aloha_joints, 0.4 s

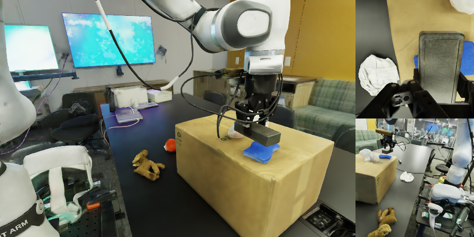R joints -19 15 11 -105 -1 121 81, 624 -83 345, 2 0 -100, 100 3 2, 51. Camera 242 -427 560, 36 87 -35, 92 -39 -4
[-0.324, 0.264, 0.192, -1.836, -0.018, 2.118, 1.411, 0.57]

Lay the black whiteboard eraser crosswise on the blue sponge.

[-0.311, 0.399, 0.180, -1.693, -0.044, 2.086, 1.445, 0.13]
